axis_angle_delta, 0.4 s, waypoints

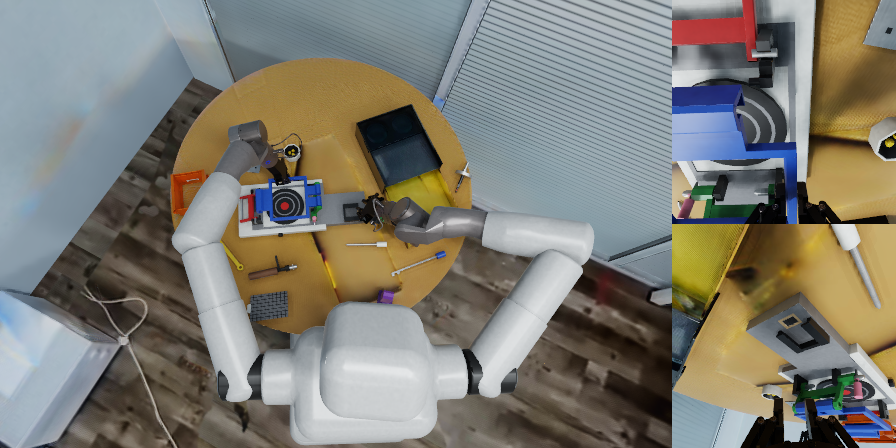R 448 -36 142, 45 36 -82, -78 61 -16, 20. L 564 192 92, 1 -26 -96, 100 7 -1, 9. Camera 38 52 1227, 31 -1 -95, -2 -100 0

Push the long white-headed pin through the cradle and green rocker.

right position: -2.4 -2.5 -2.5; rotation: -0.08 0.30 0.95 10.8; gripper: 3.0
left position: 0.0 0.0 0.0; rotation: 0.10 0.48 0.87 0.1; gripper: 0.0
